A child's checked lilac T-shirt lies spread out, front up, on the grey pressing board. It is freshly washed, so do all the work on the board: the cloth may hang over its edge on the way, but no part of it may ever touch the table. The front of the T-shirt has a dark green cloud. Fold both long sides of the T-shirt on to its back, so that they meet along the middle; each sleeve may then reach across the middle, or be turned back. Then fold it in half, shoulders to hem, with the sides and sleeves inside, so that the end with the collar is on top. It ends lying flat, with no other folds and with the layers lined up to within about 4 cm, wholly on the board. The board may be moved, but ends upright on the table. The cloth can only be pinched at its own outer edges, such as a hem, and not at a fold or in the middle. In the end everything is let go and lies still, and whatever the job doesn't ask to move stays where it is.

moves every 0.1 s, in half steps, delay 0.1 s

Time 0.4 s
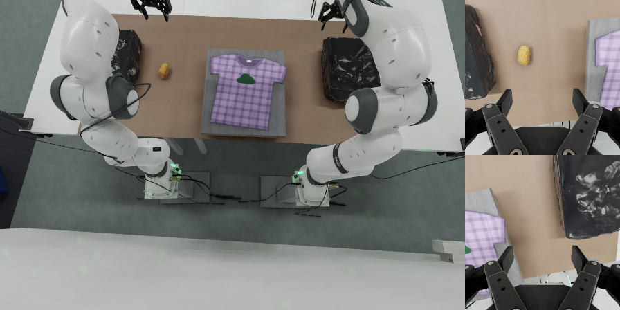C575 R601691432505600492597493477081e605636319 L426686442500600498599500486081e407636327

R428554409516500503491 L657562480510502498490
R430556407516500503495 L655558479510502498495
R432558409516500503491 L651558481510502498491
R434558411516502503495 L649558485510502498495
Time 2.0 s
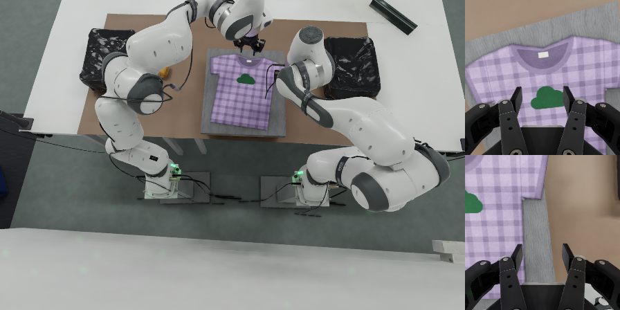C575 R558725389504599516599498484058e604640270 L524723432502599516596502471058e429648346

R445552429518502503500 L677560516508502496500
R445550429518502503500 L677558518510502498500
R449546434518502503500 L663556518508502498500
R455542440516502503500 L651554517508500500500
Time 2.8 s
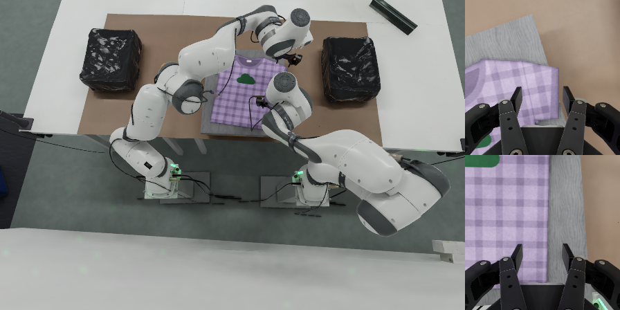C575 R543738372504596526599499487058e607644260 L564738430506597522594502465058e454673357

R502496500506504506500 L507496522
R504494502506504504500 L499492518
R504494500506504504500 L497494514
R504494500506504504500 L498496510
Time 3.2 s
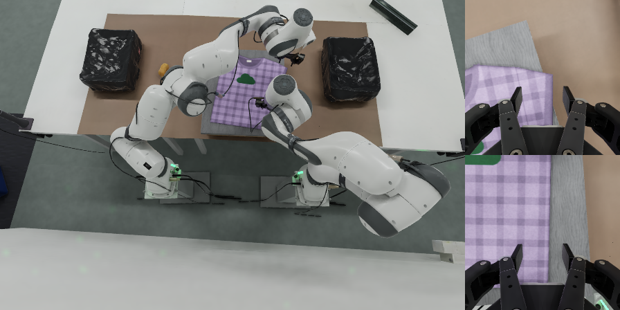C575 R542738371503596527599500487058e608645259 L566738432506597522594502467058e457677358

R504496500506504504500 L500500508
R506496500 L504502504
R504498502 L504504502
L504504500
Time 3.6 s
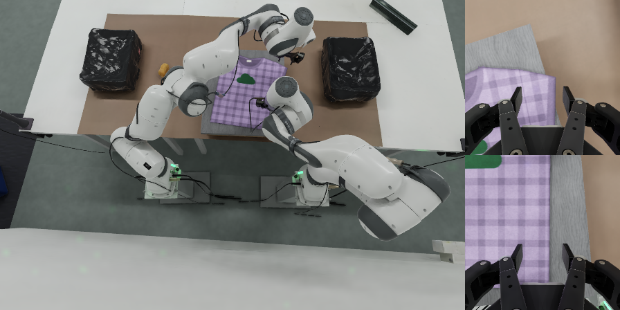C575 R543738371502596529599502485058e608646257 L566738433505597523594503467058e458678358

hold
hold
hold
L498496498
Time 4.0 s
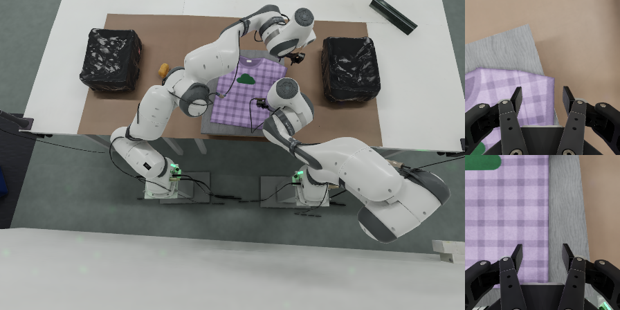C575 R543738371502595530599503485058e609647256 L566738433505597523594503467058e458679358

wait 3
R496502500
R496502500
R495516480488498501500 L499512486502500500500
R492530462478500501500 L501526476504500498500
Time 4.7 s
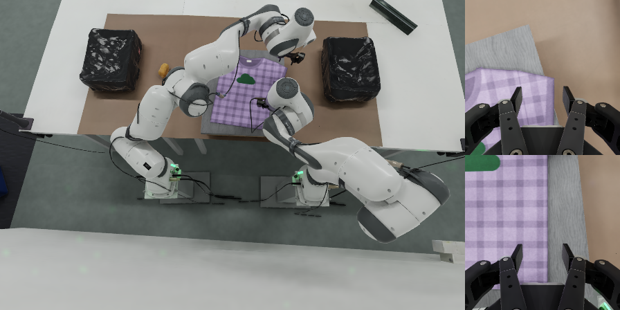C575 R543738371502595530599503484058e608647256 L566738433505597523594503467058e458679358

R493544442470498501500 L502542464506500496500
R491548432466496500500 L500546460508500494500
R491538438472494499500 L492538464508502496500
R494534448476494501500 L483532473506502496500
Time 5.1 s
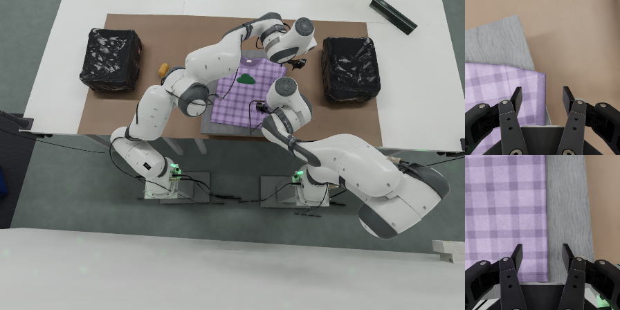C575 R542744364502598518598501482058e608645259 L570745428507596526595501467058e457676357

R496530456480494501500 L479526483506500496500
R498530460480494501500 L477524489506500496500
R500528464482494501500 L480524491
R503522470486494501500 L482518493
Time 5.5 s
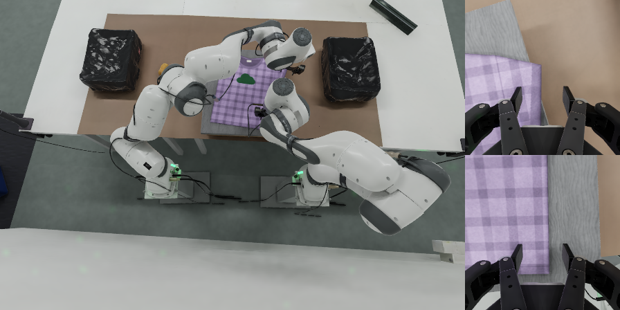C575 R541748360502599511598500482058e608643262 L569749425509596527594501467058e456673356

R503520476488494501500 L482516497
R503520480492494500500 L482514503
R503522482494494502500 L482516505
R501524484494494502500 L484518507
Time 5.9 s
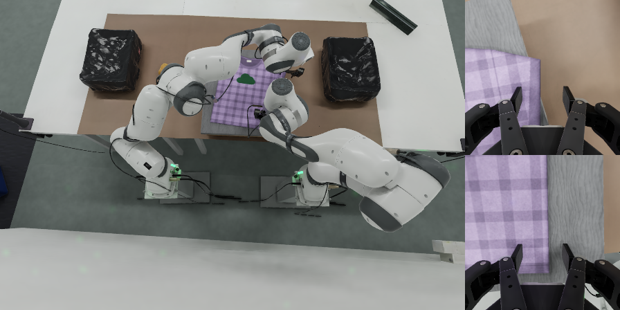C575 R542750359502600508598499481058e607642264 L569751424508596527594501467058e455673356

R501524486496492502500 L484516507
R501518488496492502500 L486512507
R499512488496492502500 L484512507
R499510488496494502460 L484512507502500498460
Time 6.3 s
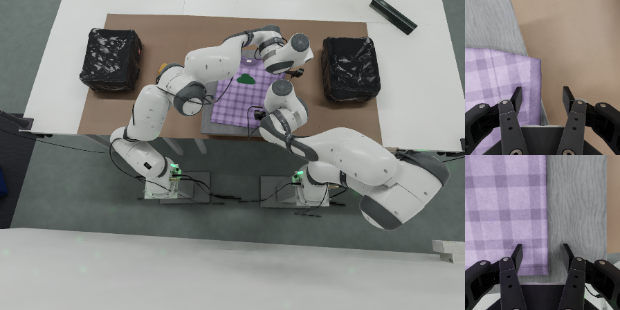C575 R542752359502600508598500482058e607642265 L569752424509596527594501467058e455673356

R499510488496494502460 L484512507502500498460
R501512488496494500460 L484512507502500498460
R513516485494494496461 L486518503502500498460
R515518485494494496465 L488522499500500498476
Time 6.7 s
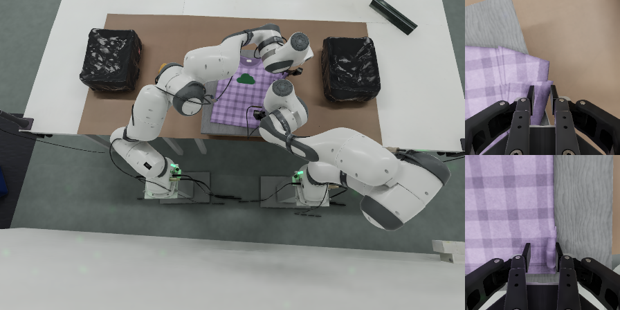C575 R540751359499600509598502483036e608642265 L569751425509595529594501467021e455672356

R515516485494496496465 L488520497500500500483
R515518485496498496465 L488520493498500502488
R513518485496498494490 L488520493498500504488
R511518483496498494468 L488520493496500504488
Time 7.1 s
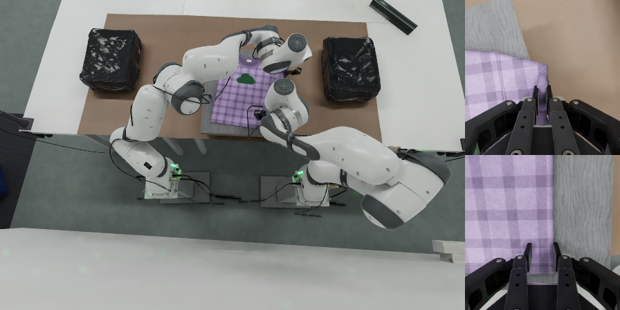C575 R541751359499600507599503483029e608642266 L569751426512595530594499466012e453671356

R509518484498498494471 L488520493
R507518484498498494475 L488520493
R505518486500498494477 L488520493
R505518486500498494479 L488520493
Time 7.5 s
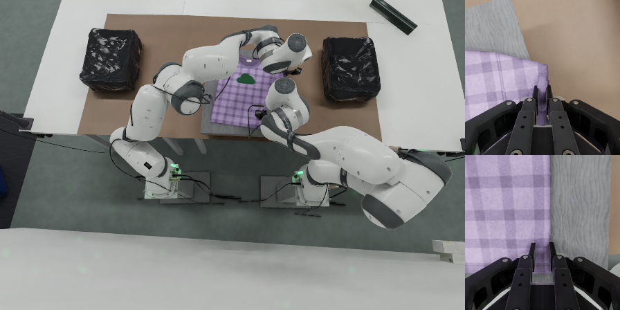C575 R541751359499600507599502483021e608642266 L569751426512595530594499467012e453671356

R505518486500498494481 L488520493
R505518486500498494482 L488520493
R505518486500498494483 L488520493
R505518486500498494483 L488520493
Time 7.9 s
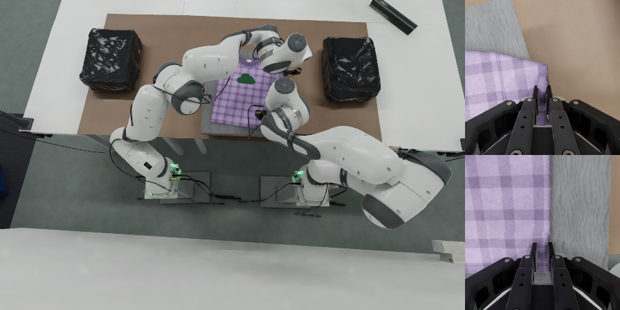C575 R541751359499600507599502483016e609642266 L569751426512595530594499467012e453671356

R505518486500498494490 L488520493
R505518486500498494490 L488520493
R505518486500498494490 L488520493
R505518486500498494490 L488520493
R505518486500498494490 L488520493
R505518486500498494490 L488520493
R505518486500498494490 L488520493
R505518486500498494490 L490520492
R505518486500498494490 L490520492
R505518486500498494490 L490520492
R507518486500498494490 L490520492
R507518486500498494490 L490520492
R507518486500498494490 L490520490
R507518486500498494490 L490520490
R507518486500498494490 L490520490
R507518486500498494490 L490520490
R507518486500498494490 L490520490
R502500490500496494490 L476494495496496500490
R496484492500496494490 L464468500496494496490
R486458499500494492490 L446430507494490490490
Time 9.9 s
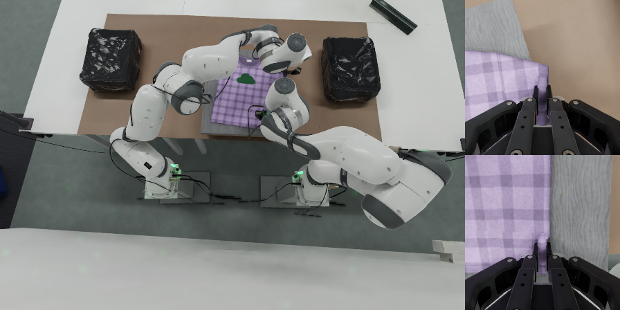C575 R541751359499600507599502483012e609642266 L568751426512595530594499467012e452670356

R478432503500492492490 L432392511491490484490
R471408511502492492490 L431360513491488478490
R467392520504492494490 L428344509491490476490
R473382525504494494490 L434342503493492476490
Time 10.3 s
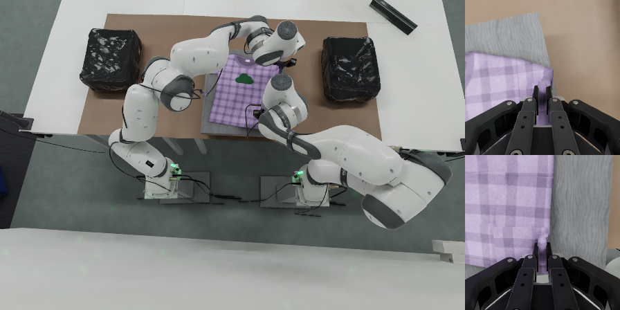C575 R538745358500600504599500487012e609642266 L560740430516595528596491475012e445662355

R479376529504496494490 L440346501493494476490
R485368531504498494490 L448350498495496476490
R487364531506498494490 L456350500495496474490
R489358529506498492490 L462350502497498472490
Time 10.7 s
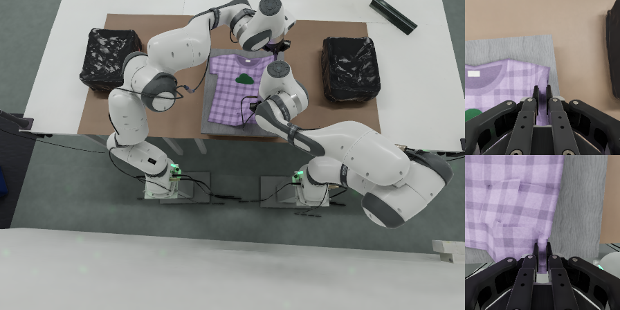C575 R533731359500600504600500490012e609641266 L550718433525593527596479483012e434651349

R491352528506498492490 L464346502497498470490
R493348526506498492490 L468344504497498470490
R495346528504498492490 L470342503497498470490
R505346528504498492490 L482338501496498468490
